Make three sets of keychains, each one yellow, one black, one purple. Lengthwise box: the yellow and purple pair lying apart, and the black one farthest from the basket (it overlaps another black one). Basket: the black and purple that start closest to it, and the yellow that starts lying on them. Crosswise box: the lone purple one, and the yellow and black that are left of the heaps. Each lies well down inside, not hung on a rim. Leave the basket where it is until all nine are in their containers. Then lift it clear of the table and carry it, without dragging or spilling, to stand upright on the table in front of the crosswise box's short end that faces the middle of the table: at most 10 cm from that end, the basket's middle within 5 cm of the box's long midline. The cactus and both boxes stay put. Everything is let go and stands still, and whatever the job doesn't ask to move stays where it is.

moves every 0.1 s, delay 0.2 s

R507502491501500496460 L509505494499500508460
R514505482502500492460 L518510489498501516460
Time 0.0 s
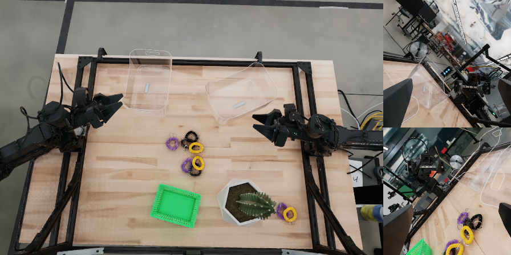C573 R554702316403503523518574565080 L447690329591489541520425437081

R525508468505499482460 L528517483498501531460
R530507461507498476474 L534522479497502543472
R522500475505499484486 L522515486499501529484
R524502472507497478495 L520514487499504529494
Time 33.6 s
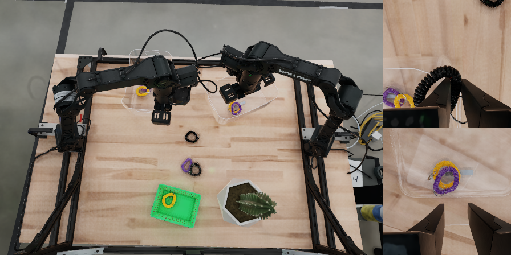C573 R548714343503600498590499544021 L475713337498600499493499400009

R450498460 L459502554
R447500458500500502500 L463513549
R446502458500500504500 L468524543
R449513461500501503500 L481528525
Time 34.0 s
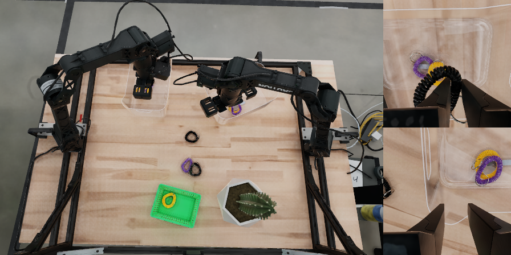C573 R529714327503600499590498544021 L458715358498600498493498400009

R452524462 L491525511
R458534467500501502500 L499514502
R461538471500500504500 L500504501
R472531480500500504500
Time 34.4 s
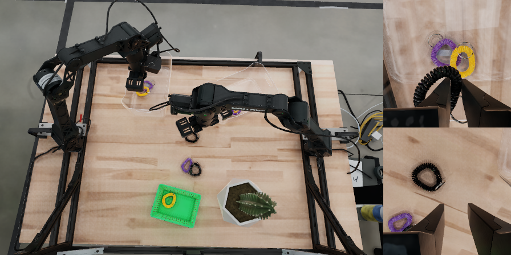C573 R510723312500600499590501544021 L454724365498600498493498400009

R481521485500500504500
R491509494
R497503497
hold
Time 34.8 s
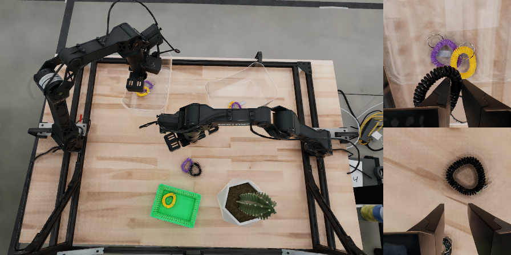C573 R501733305494600499590506544021 L453724365498600498493498400009

hold
hold
hold
R496507507500496500500 L500510500
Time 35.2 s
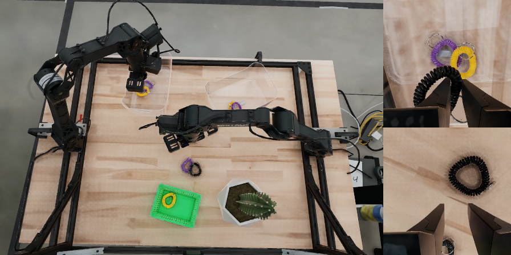C573 R502733306495600499590505544021 L453724365498600498493498400009

R492514514501493501500 L500519500
R493523513501494499500 L500527500
R496528507501497498500 L500530501
R497524502 L500526500
R498518500500500498500 L500519500
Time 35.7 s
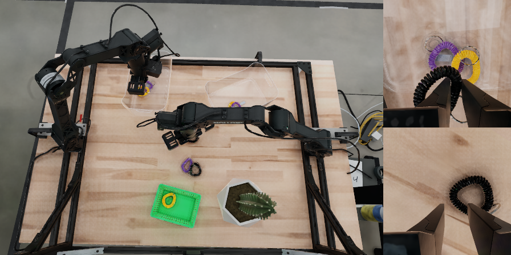C573 R500740310496600499587504550021 L453733365498600498493498400009

R499509500500500499479 L500510500500500501514
R500503500500500499479 L500503500500500501511
R501501500500500499489 L500489501500500500511
R500500500500500500490 L500477500
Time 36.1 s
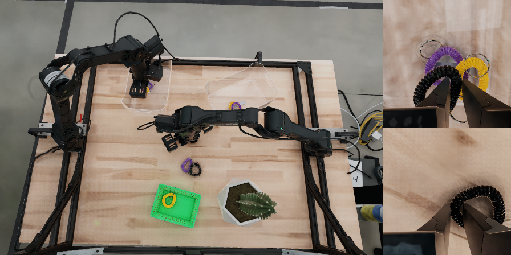C573 R499745310497600499587503550011 L453738365498600498493498400019

R501489500500500501490 L500460500
R502478500500500502490 L500450500
R502466500500500505490 L500455500
R501461500501500506490 L500466500
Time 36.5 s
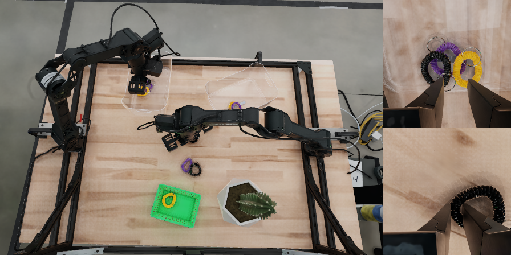C573 R499741310495600499587504550011 L454724365498600498493498400021

R501476500501500503490 L501483501
R501491501 L500495500
hold
hold
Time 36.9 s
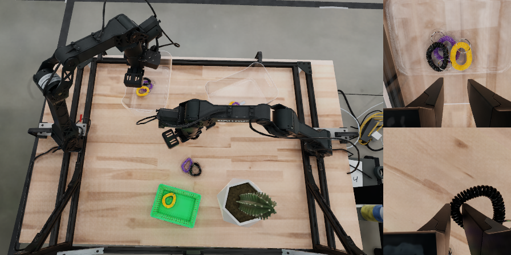C573 R500731310491600500586508550011 L454716365498600498493498400021

hold
hold
R507492505500500499490
R515484510500500498490
R528472518500501496490
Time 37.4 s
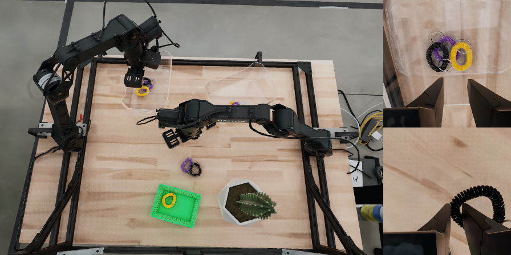C573 R500731310491600500587508550011 L453716365498600498493498400021

R536463523499501495490
R544466530499502495490 L503494496
R549472533500502496490 L507489491501501500500
R553487535500502496490 L517491475501506500500
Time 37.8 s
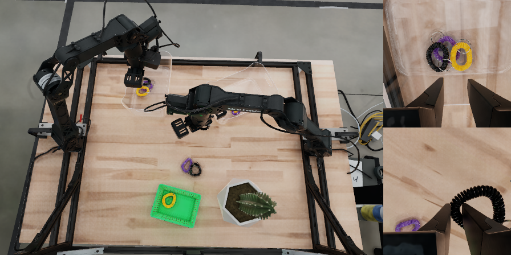C573 R514717319498600500588502548010 L454716365498600498493498400021

R554496537499502496490 L525496463500510500500
R555502537499502497490 L535499450500516500500
R555504537499502498490 L539499445500519500500
R549515532 L540500441500524500500
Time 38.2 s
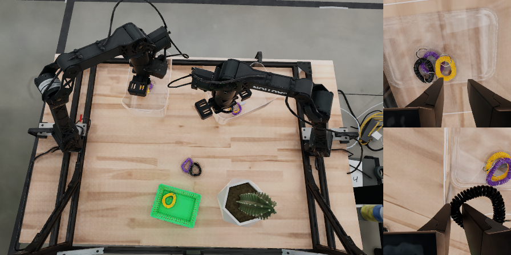C573 R535714334502600498589499545010 L463713351498600499480499402021

R542525528 L540500441500526500500
R525528516 L540504441500528500500
R511524507 L540507442500528500500
R502513501 L539515443500528500500
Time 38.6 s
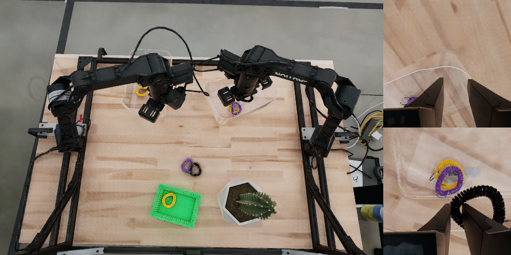C573 R551722345502600497589499545010 L479713328498600500447499415021

R501504500 L538520444500528500500
L538524445500526500500
L538524445500525500500
L536524447500521497500
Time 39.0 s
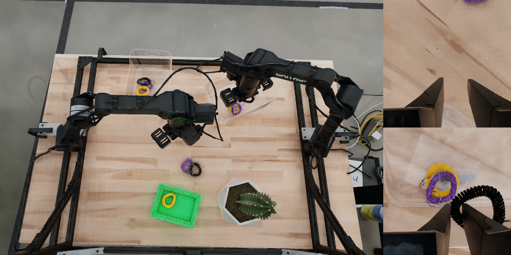C573 R552725345502600497589499545010 L495721305498600501419499442021

L535523449499517495500
L527517462499511494500
L519512474499506495500
L509505488500502497500
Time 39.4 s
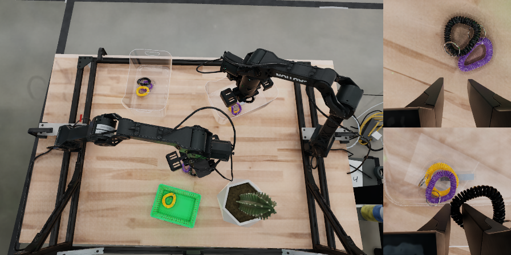C573 R552725345502600497589499545010 L508730285503600500407503463021

L503502496
hold
hold
hold
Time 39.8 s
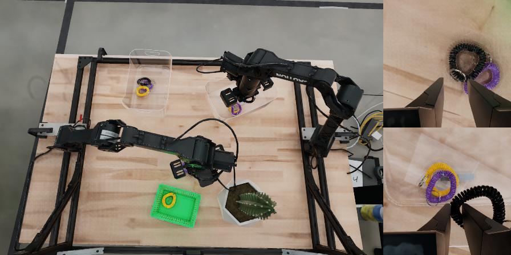C573 R552725345502600497589499545010 L510732282505600500407505465021

R500509500 L503509497500506500500
R500519501 L506518493501512500500
R500527500 L505526493501510501500
R500530500 L503530495501505502500
R500526500 L502525499
R500519500 L501519499500500502500
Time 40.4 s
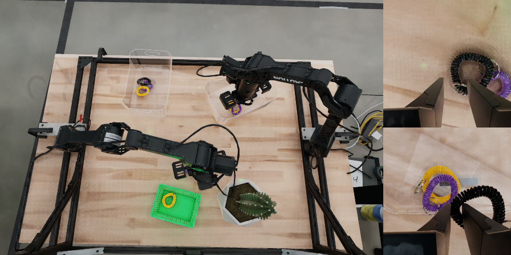C573 R552734345502600498590499544010 L512741280505600500403504475021

R500510500500500500514 L501509499500500501478
R501504500500500499510 L500503500500500501478
R500500500500500500508 L500499500500500500489
L501499500500500500491
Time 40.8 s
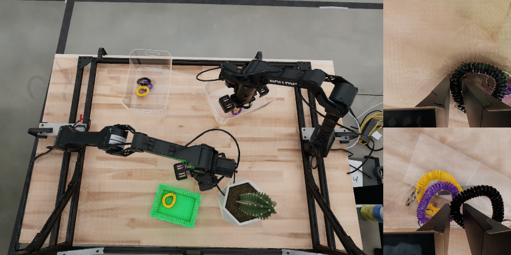C573 R552739345502600497590499544020 L512746280503600500403503476009

L500500499500500500491
L500500500500500500491
R499487500
R500474500
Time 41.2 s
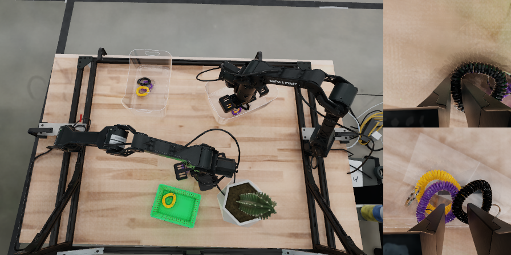C573 R552739345502600497590499544020 L512746280503600500403503476009

R499455501 L499488500499500499491
R500443500 L499477500499500497491
R500449500 L499466500499500496491
R501462500 L498462500499500495491
